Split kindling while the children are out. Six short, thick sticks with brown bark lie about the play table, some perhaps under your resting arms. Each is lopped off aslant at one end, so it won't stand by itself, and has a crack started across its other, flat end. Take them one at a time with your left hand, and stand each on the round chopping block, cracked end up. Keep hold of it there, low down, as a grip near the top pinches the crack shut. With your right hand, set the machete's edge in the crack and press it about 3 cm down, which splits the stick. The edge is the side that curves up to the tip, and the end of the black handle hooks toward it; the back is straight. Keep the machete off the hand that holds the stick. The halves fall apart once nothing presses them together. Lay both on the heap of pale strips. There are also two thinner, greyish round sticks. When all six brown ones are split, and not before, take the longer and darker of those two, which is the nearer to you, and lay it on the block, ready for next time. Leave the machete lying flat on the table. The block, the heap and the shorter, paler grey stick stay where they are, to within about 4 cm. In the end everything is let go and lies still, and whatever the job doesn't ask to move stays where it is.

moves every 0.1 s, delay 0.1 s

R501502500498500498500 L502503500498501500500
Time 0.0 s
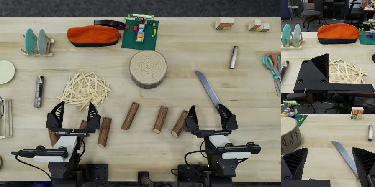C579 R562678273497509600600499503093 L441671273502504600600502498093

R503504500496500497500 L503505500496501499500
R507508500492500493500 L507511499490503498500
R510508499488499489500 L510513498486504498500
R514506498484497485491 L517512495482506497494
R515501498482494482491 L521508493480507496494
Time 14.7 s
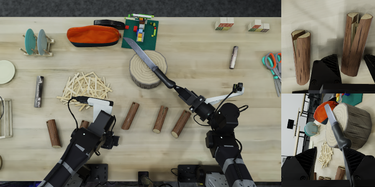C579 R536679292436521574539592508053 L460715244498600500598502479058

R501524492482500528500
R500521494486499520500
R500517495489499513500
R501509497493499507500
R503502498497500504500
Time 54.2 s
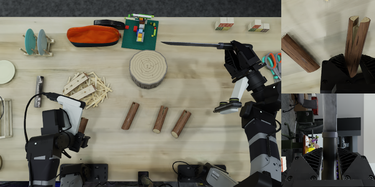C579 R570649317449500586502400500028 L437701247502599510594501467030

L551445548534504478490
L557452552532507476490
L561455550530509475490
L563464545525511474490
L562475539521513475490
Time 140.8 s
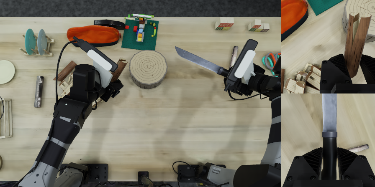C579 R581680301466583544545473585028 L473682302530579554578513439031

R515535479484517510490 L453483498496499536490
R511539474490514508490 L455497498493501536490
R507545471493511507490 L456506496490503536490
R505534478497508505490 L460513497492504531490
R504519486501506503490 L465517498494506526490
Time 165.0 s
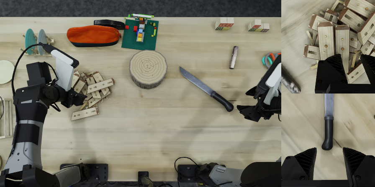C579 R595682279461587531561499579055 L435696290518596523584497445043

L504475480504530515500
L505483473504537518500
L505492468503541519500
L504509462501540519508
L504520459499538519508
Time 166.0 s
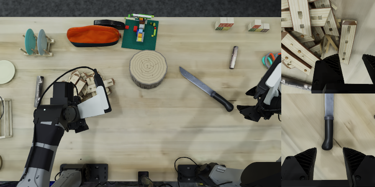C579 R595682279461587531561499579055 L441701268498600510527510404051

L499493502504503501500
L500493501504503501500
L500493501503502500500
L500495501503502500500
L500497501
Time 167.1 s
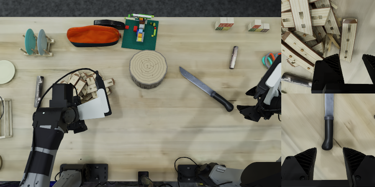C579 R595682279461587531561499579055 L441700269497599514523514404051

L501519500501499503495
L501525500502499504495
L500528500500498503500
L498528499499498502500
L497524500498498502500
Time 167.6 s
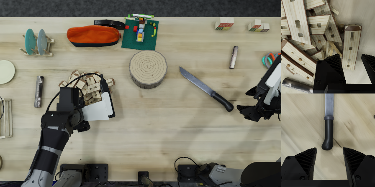C579 R595682279461587531561499579055 L442707270495598519521520404047

L498521497496498501500
L498514496496498501500
L499510497497498501500
L499507498497498501500
L499507497497498501500
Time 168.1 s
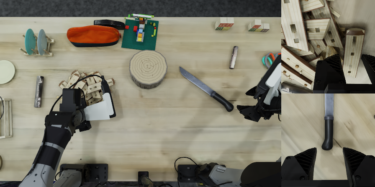C579 R595682279461587531561499579055 L441712271494598519521520404047

L499506497497498500460
L499506498497498500460
L500505498497499500467
L500505498498499500467
L500505498498499500467
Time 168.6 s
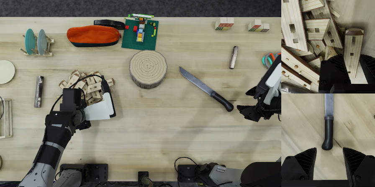C579 R595682279461587531561499579055 L441712270494598518521519404034

L500502497
L500498497
L500489496
L501480495
L501464500499503500490
L501449510502506500490
L498441522503512500490
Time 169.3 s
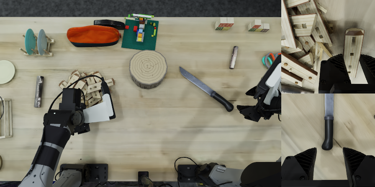C579 R595682279461587531561499579055 L441710265493599509522510403034

L496442526502517499490
L491454536499522499490
L486468542495526498490
L482483546493527498490
L481491548493528498490
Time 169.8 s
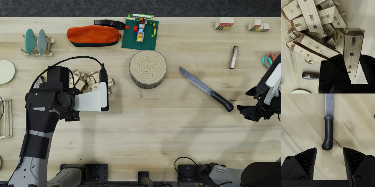C579 R595682279461587531561499579055 L438690277495600505500505400034

L483498543495525498490
L485503539496522498490
L488502527497516498490
L490500520498512498490
L493498511500507498490
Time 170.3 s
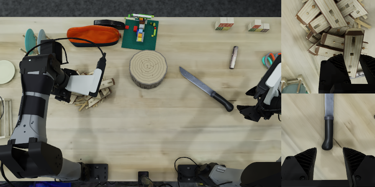C579 R595682279461587531561499579055 L433692292496600497474496404034

L495496507501504498490
L497496504
L497496504
L497496504
L497496504
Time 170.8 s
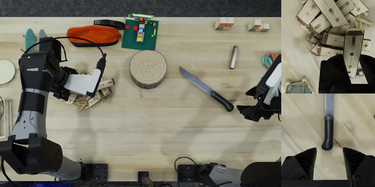C579 R595682279461587531561499579055 L432692293496600496469496405034

L498497503
hold
hold
hold
hold
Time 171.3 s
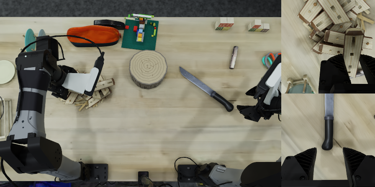C579 R595682279461587531561499579055 L432691294498600497469497405034

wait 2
L500504501504500499490
L500508502507500498490
L501512498508500497490
L502509494509500497490
L503502494508500498490
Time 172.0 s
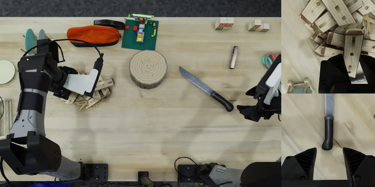C579 R595682279461587531561499579055 L431696295500600502470502405034

L503501495505500499490
L503502494
L502502495
L502501495
L502501495
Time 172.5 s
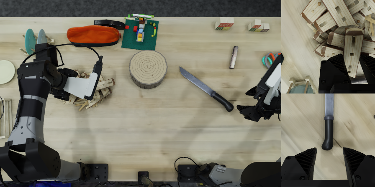C579 R595682279461587531561499579055 L431696295501600507470507405034

L502501495501500500514
L502501495501500500513
L502501495500500500511
L501497498
L501495501
L501496501
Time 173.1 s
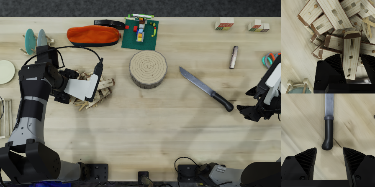C579 R595682279461587531561499579055 L432698293501600507470507405046

L501495501
L500495500
L499488500
L499480501
L494472504503494499500
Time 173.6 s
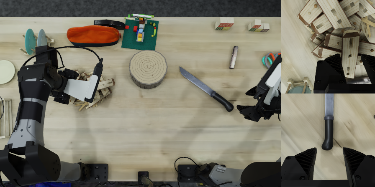C579 R595682279461587531561499579055 L432697293501600507470507405046

L489468508505488498500
L482472507506478496500
L477477507507470495500
L475484506507463493500
L474487506507459492500
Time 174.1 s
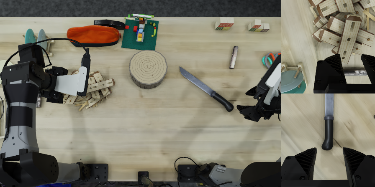C579 R595682279461587531561499579055 L425688293503599511491511401046

L473490506507457490500
L472494505507456489500
L471499503506456488506
L472503500505457487506
L472507500505457486500
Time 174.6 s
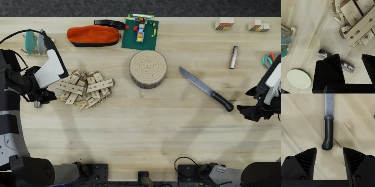C579 R595682279461587531561499579055 L411685295504597524545520413050

L471508500506457485500
L472509500506457484500
L473510500506457484500
L473515500507457483500
L473520500507458483500
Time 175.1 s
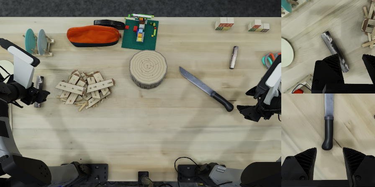C579 R595682279461587531561499579055 L397689296502593536586517451052

L475525498505463483500
L478528498504468485500
L485528499502477488500
L491529498499484489500
L496524498498491491500
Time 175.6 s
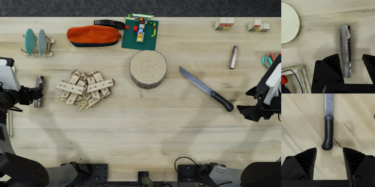C579 R595682279461587531561499579055 L386696295497589546599508492052

L498520498497495494500
L499516498497497495500
L499514499497498496500
L499514499497498497500
L499515499497498497500
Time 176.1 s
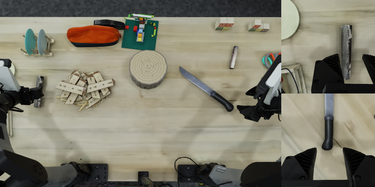C579 R595682279461587531561499579055 L385698295499589546600504496052

L499512499498498498500
L499507498
L499503498
hold
hold
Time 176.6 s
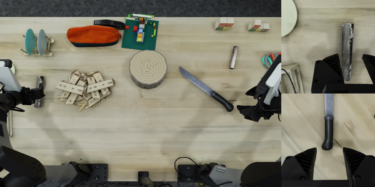C579 R595682279461587531561499579055 L385701295500590544600501498052

hold
L500506500
L501510501
L501520501499501499500
L502527501
L503529500
L504527499
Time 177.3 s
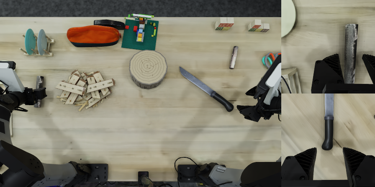C579 R595682279461587531561499579055 L384708295500590544600501498052

L504517500
L503510500
L502504501
L503502501
L503502500
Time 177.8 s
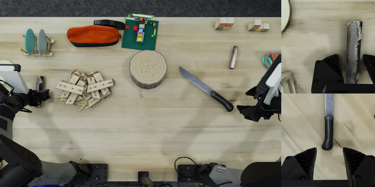C579 R595682279461587531561499579055 L384714295500590544600501498052

L503502500
L503502500
L503502500
L503502500
L503502500
L502502500
L502502499
L501502499
L501502499
L501502499
L501502499
L501502499
L502500499500501500495
L504499499499501500495
L503499499499500500460
L503499499499500500460
L503499499499500500474
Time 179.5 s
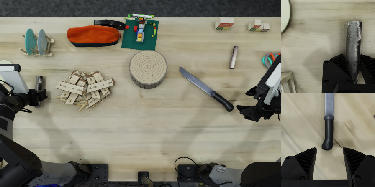C579 R595682279461587531561499579055 L384714295500590544600502498026

L503499499499500500475
L503499499499500500475
L503499499499500500475
L504491499
L505484499
L511464502500502500490
L513444507501503502490
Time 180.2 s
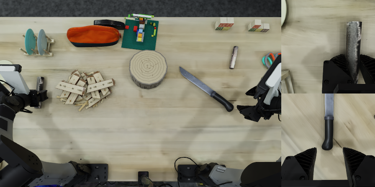C579 R595682279461587531561499579055 L386714294501590543600500498026

L519426516505505505490
L520411526510507509490
L530411529511508509490
L540420527510509508490
L549434525508509507490
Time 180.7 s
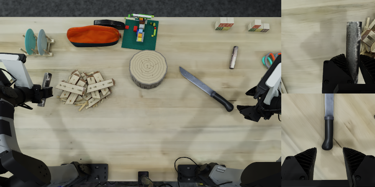C579 R595682279461587531561499579055 L403695295510593535599494487026

L555443523508508506490
L558449523509507506490
L560453522509506505490
L562458522509505504490
L562461522509504503490
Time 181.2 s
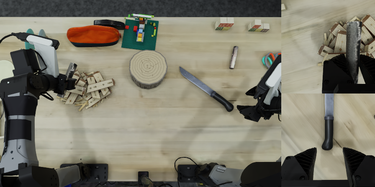C579 R595682279461587531561499579055 L431684301514594532595496469026

L563466522509503503490
L564471522509503502490
L565479523508503501490
L565487525507503501490
L565491527507503500490
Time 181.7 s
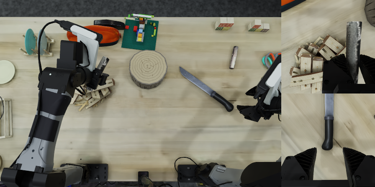C579 R595682279461587531561499579055 L462680306517593533590499456026

L566491527508504499490
L567492527508504499490
L568494527508504498490
L564497527508502498490
L559499525508501498490
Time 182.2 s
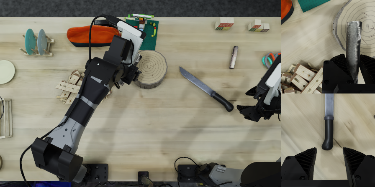C579 R595682279461587531561499579055 L493685312521593531584499446026

L543496523508499498490
L530491521508498498490
L514484519508497498490
L507479519508497498490
L505480517508497498490
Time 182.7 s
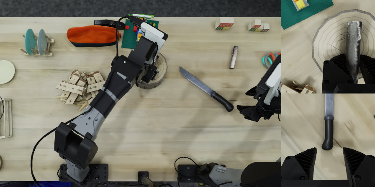C579 R595682279461587531561499579055 L507691314521593531583500444026

L505481516507498498490
L504482514507498498490
L504482514507499498490
L503484511506499499490
L502488507504499499490
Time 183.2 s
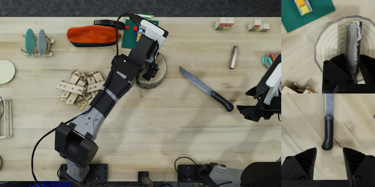C579 R595682279461587531561499579055 L508689317522591535584501445026

L502493503
L501497501
hold
L500498500
L500498500
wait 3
L501503499
L503507499
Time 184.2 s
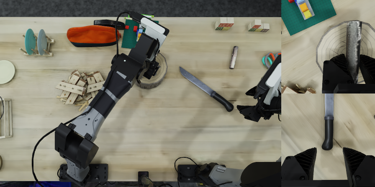C579 R595682279461587531561499579055 L508687318522590537584502446026

L502513497
L500520494
L497521492496500502490
L496518493496500502490
L497514494497500502490
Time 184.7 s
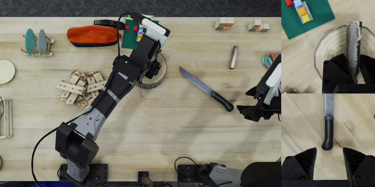C579 R595682279461587531561499579055 L510688319524589539584502446026

L496514494497500502490
L496515493497500502527
L496514493497500502527
L496513493497500502520
L496511493497500502500
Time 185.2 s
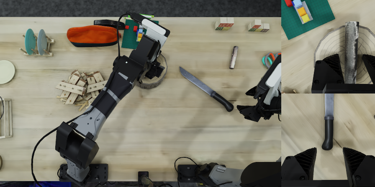C579 R595682279461587531561499579055 L510689319524589539584502446051

L497508495498500502500
L498504497
L498500497
L498497498
L498489498
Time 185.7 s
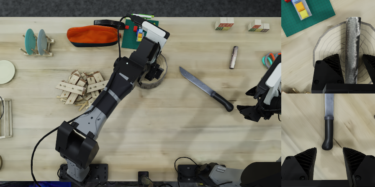C579 R595682279461587531561499579055 L509691318522590538584502446051

L498481498
L498467498
L499454499503500498500
L494444492504500497500
L490438485506500496500
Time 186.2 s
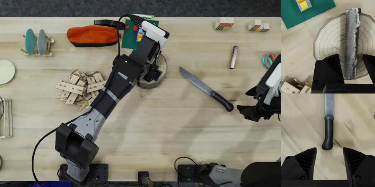C579 R595682279461587531561499579055 L507688314519593532584502446051

L481436472507500496507
L475435463507500495507
L467448450505500497507
L463462446503500498500
L465477449501500499506
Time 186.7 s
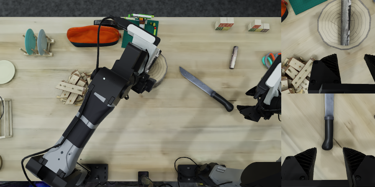C579 R595682279461587531561499579055 L499669302521591536584502446060

L469483454
L477489467
L483492477
L490495488
L493497494
